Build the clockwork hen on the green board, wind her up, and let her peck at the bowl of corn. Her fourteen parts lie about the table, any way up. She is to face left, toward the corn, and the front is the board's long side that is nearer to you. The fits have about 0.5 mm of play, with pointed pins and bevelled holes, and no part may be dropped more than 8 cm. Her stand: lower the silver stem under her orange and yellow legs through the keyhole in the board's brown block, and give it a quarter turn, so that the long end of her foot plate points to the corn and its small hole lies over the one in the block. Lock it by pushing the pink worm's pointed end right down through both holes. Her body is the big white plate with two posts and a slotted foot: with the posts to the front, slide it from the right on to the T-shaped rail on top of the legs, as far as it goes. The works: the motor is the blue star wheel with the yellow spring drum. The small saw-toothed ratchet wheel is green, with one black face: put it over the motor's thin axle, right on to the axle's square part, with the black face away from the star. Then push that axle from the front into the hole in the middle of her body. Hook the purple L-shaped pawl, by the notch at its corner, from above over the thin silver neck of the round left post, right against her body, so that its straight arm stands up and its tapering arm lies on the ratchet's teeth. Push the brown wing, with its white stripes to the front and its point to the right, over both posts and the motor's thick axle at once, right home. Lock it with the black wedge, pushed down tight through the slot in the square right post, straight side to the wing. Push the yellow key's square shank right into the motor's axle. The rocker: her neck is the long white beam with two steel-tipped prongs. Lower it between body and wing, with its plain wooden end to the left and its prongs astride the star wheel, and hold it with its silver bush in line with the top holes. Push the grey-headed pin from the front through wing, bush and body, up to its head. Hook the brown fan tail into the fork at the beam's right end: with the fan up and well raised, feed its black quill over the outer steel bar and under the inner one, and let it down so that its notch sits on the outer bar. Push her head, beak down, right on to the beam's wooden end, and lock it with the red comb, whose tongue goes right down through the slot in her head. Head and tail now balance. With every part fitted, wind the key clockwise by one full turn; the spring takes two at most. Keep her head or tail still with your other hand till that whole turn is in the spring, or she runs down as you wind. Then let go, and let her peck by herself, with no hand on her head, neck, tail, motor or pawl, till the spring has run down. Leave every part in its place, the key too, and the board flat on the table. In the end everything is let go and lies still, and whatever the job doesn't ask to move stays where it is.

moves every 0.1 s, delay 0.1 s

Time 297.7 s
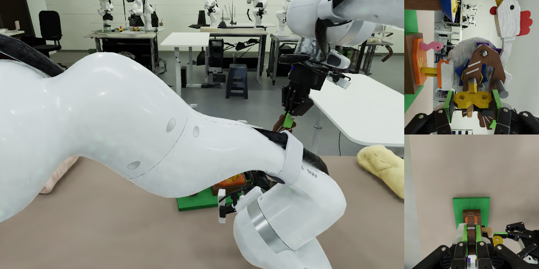C527 R559584429482598497519501402011e594513312 L529599406480495598499400495058e453528309

L502499502493498532490
L502500502495499522490
L502500502497499514490
L502500502498500507490
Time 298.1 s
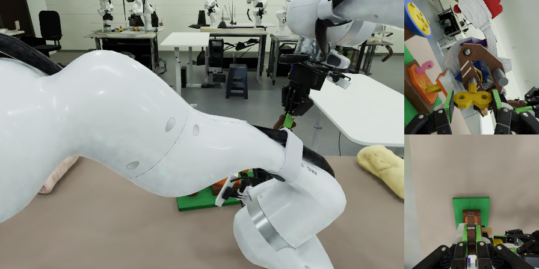C527 R559584429482598497519501402011e594513312 L529599406480495598539408504058e453527308

L502500502
L502500502
L502500502
L502500502
L502500502
L502500502
L502500502
L502500502
L502500502
L502500502
L502500502
L502500502
L502500502
L502500502
L502500502500500500514
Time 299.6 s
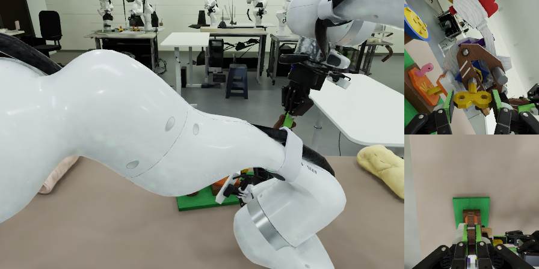C527 R559584429482598497519501402011e594513312 L529599407480496598542409505058e453527308

L502500502500500500514
L502500502500500500514
L502501500500500501508
L502500497
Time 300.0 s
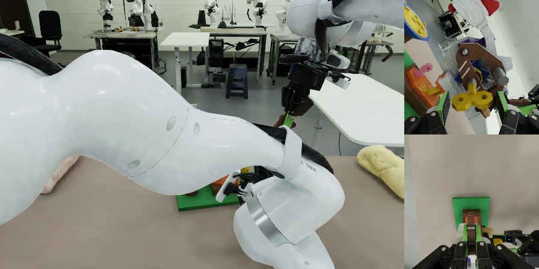C527 R559584429482598497519501402011e594513312 L529599408480496598542409505072e453528308

hold
hold
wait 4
L500500500501501493500
L500500500503501487500
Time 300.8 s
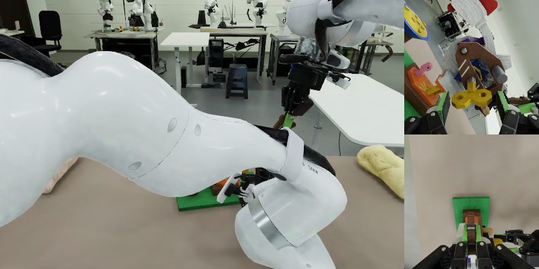C527 R559584429482598497519501402011e594513312 L530599407480496598541409504072e453528308

L500500500505501476500
L500501500507501468500
L500501500508502461500
L500501500510503457500
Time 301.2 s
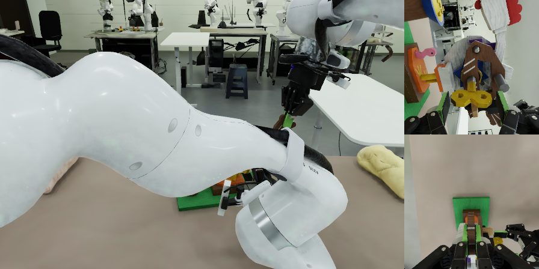C527 R559584429482598497519501402011e594513312 L530599407480496598501400496072e453528308

L499500500510503456500
L499501499510502455500
L499501499509502455500
L500501500509502455500
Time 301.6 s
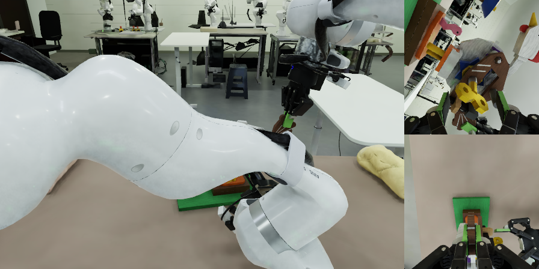C527 R559584429482598497519501402011e594513312 L530599407480495598438423484072e454529308

L499501500509502455500
L499501500510502456500
L500501499510502456500
L500501500509502455500
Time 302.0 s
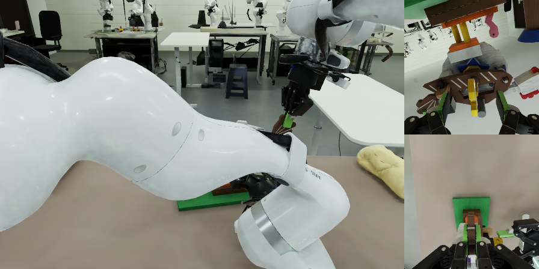C527 R559584429482598497519501402011e594513312 L530599407480495598404483479072e454529309

L500501500509502455500
L498501500509502455500
L499501499510502455500
L499501499509502455500
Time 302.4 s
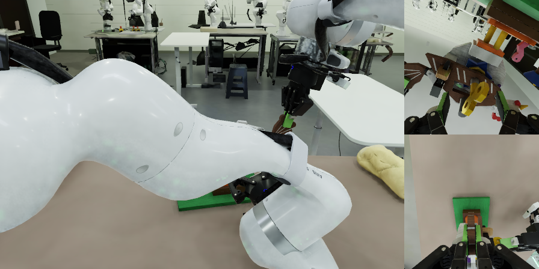C527 R559584429482598497519501402011e594513312 L530599407480495598415551485072e454530310

L499501500509502455500
L499501500509502455500
L499502499509502456500
L499502499509502456500
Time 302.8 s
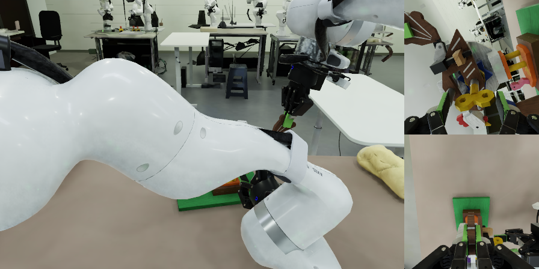C527 R559584429482598497519501402011e594513312 L530599407480495598467595498072e454530310

L499501499509502455500
L499501500509502455500
L499501500509502455500
L499501500509502455500
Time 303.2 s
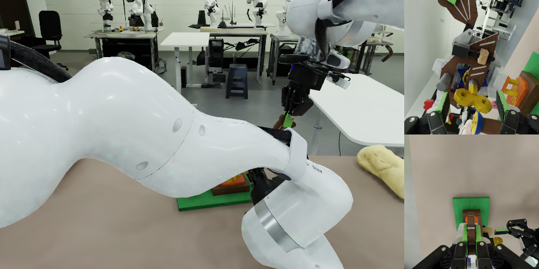C527 R559584429482598497519501402011e594513312 L530599407480495598535593512072e454530310

L499501499509503455500
L499500499509503455500
L498500499508502461500
L499500500507502467500
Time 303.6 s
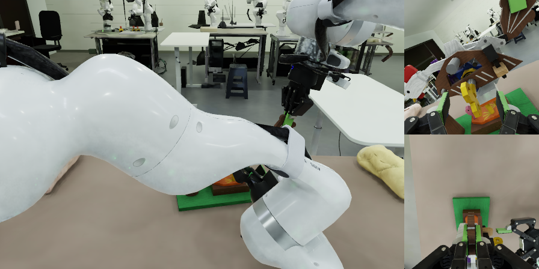C527 R559584429482598497519501402011e594513312 L530599407479495598585548520072e453529311

L500501500505502476500
L500501499503502485500
L499500499501501493500
hold
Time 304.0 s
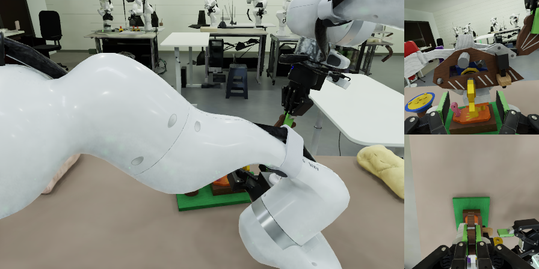C527 R559584429482598497519501402011e594513312 L530599407480496598596518521072e453529311

hold
hold
hold
hold
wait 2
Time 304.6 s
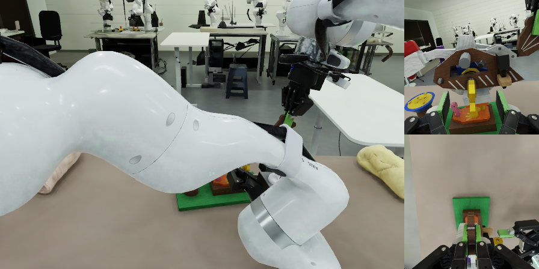C527 R559584429482598497519501402011e594513312 L529599407480496598596518520072e452528311

hold
L501499496500499499460
L501499492500498498460
L500499493500498499460
L500500497501499500464
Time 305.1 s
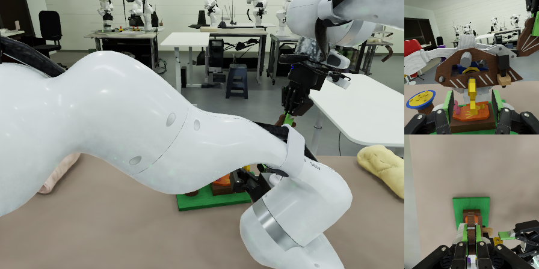C527 R559584429482598497519501402011e594513312 L530599405479496598596516521056e453528310

L499500501500499500460
L500500501500499500460
L501500500500499500467
L500501500500500500475
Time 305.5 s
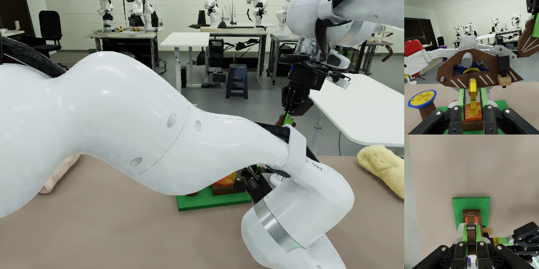C527 R559584429482598497519501402011e594513312 L530599405478496598596516522020e453529310

L500501500500500500485
L500500500500500500492
L500500500500500500492
L500500500500500500492
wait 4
L500500500499500506492
L500500500497499512492
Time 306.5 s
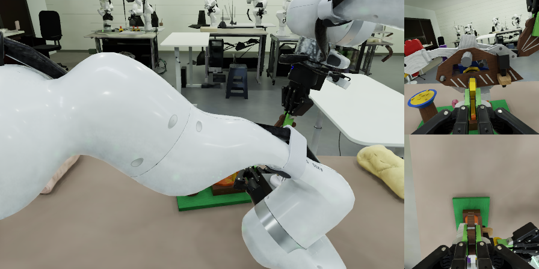C527 R559584429482598497519501402011e594513312 L530599405478496598596518522008e453529310

L500499501495499522492
L500499502493498529492
L500499502492498536492
L500499501491497541492
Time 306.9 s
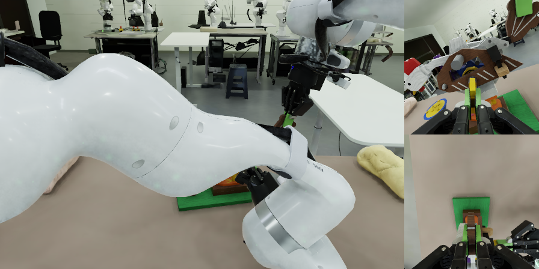C527 R559584429482598497519501402011e594513312 L530599405479496598582553520008e454529310

L499499501491497542492
L499499501491497542492
L499499501491498542492
L499498501491498542492
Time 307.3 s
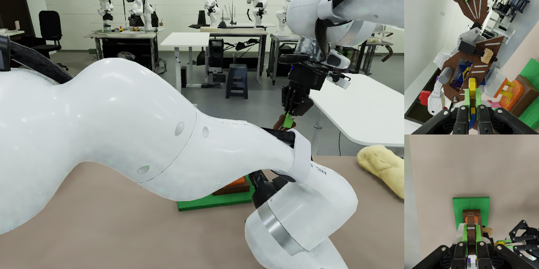C527 R559584429482598497519501402011e594513312 L530599405478496598533594511008e455530309

L499498501491497543492
L499498501491497543492
L499498501491497542492
L499497501490498542492
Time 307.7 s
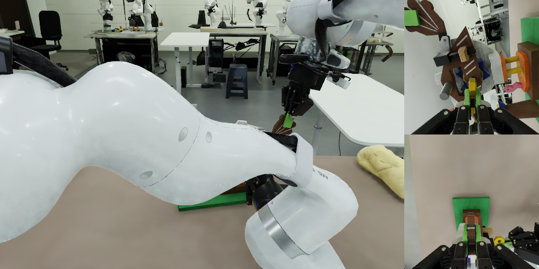C527 R559584429482598497519501402011e594513312 L530599405478495597468595497008e456530308

L499497501490498542492
L499497501491498542492
L499497501491498543492
L500497501491498543492
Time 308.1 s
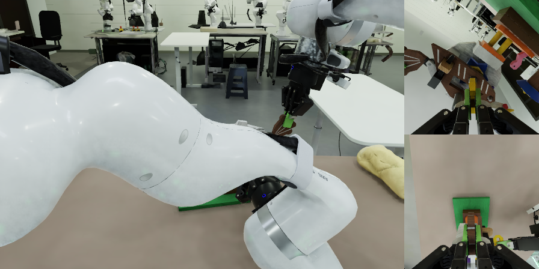C527 R559584429482598497519501402011e594513312 L530599405478496597418555484008e456530307

L500497501491498542492
L500497501491498542492
L500497501492499536492
L500497501493499530492
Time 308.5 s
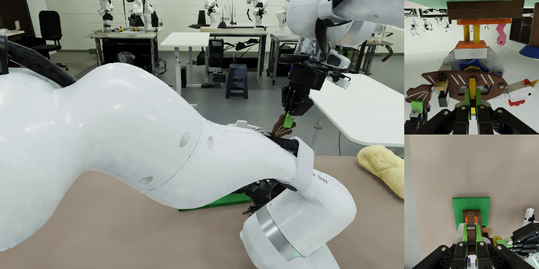C527 R559584429482598497519501402011e594513312 L530600405478496597403493478008e456530306

L500497501495499522492
L501497501497499514492
L501497501499500507492
L501497501
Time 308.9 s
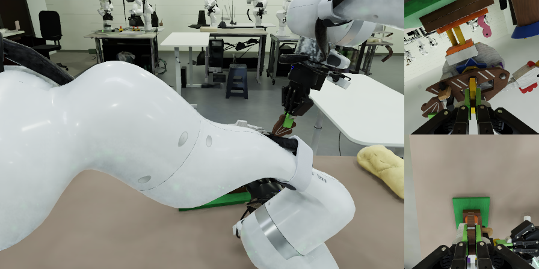C527 R559584429482598497519501402011e594513312 L530599405478496597409464478008e456529306

L500497501
L500497501
L500497501
L501497501
L501498500
L501498500
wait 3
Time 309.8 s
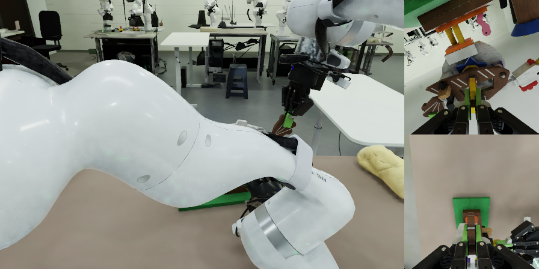C527 R559584429482598497519501402011e594513312 L530599405478495597410463478008e456529306

L500500500500500500521
L500500500500500500521
L500500500500500500521
L498505499499500499513
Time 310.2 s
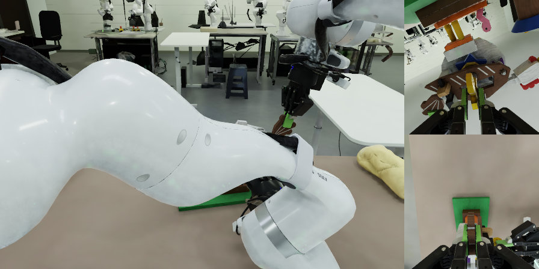C527 R559584429482598497519501402011e594513312 L530597405479494598410463478021e456529306

L498505499
L499503500
hold
hold
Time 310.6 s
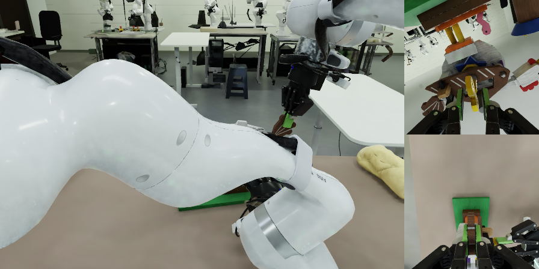C527 R559584429482598497519501402011e594513312 L530599405479495598409464478030e456529305

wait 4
L503500491
L505500481
L507499468
L506500463
L505500469
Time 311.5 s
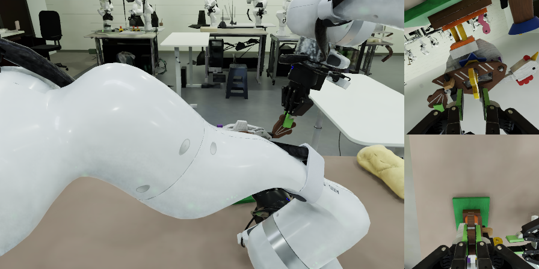C527 R559584429482598497519501402011e594513312 L532599396479496598409464479030e456529303

L504500476
L501500490
L499499497
L498499501
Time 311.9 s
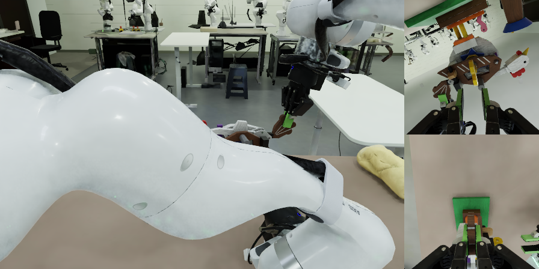C527 R559584429482598497519501402011e594513312 L534599388479495598409464478030e457529300

hold
hold
hold
hold
hold
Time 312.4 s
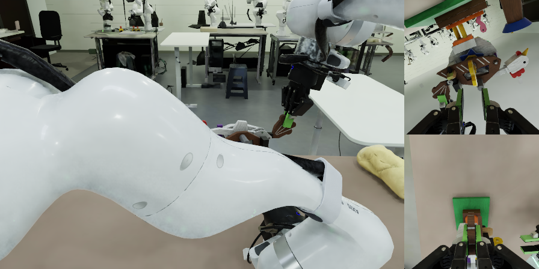C527 R559584429482598497519501402011e594513312 L534599388478495598409464478030e457529300

hold
hold
R501494500500500500540
R502487500500500500540
R506470500500500500539
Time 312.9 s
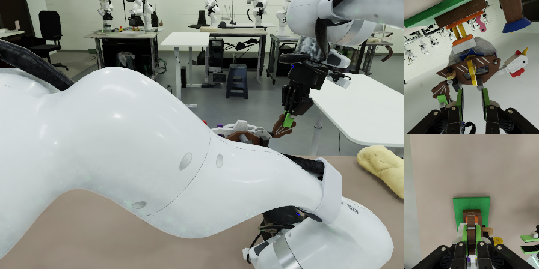C527 R559583429482598498519501402017e594513312 L534599388478495598409464478030e457528300

R509459500500500500530
R510451500500500499520
R509451499499500499511
R507464500
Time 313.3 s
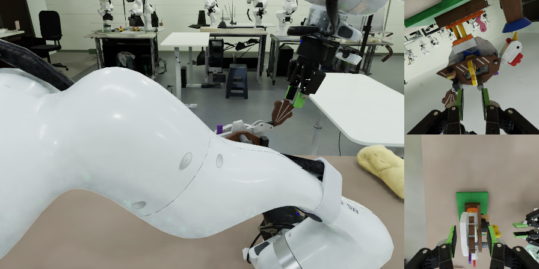C527 R562565429481598498519502402050e595513313 L534599388478495598409464478030e457528300

R506476502
R503491501
R501497500
hold
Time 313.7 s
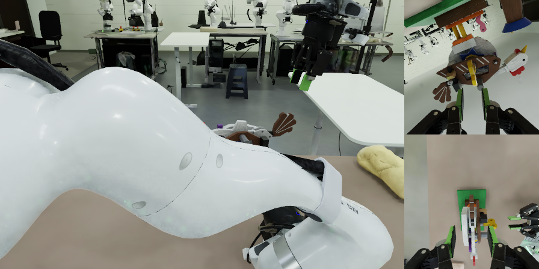C527 R564557430482598498519501402051e595515316 L534599388478495598409464478030e457528300

hold
hold
hold
hold
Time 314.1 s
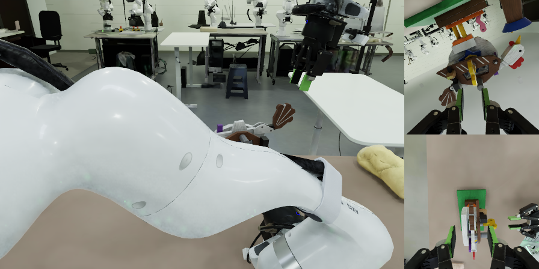C527 R564557430482598497519501402051e595515316 L534599388478495598409464478030e457528300

hold
hold
hold
hold
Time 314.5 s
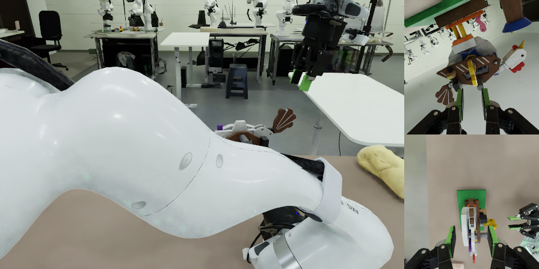C527 R564557430482598497519501402051e595515316 L534599388478495598409464478030e457528300

hold
hold
hold
hold
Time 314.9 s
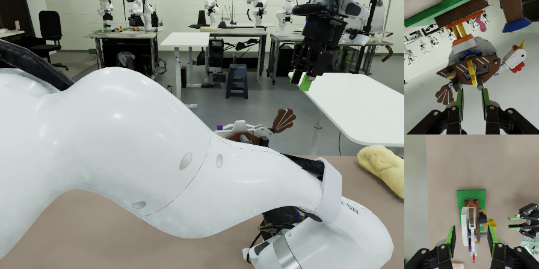C527 R564557430482598497519501402051e595515316 L534599388478495598409464478030e457528300

hold
hold
hold
hold
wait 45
done
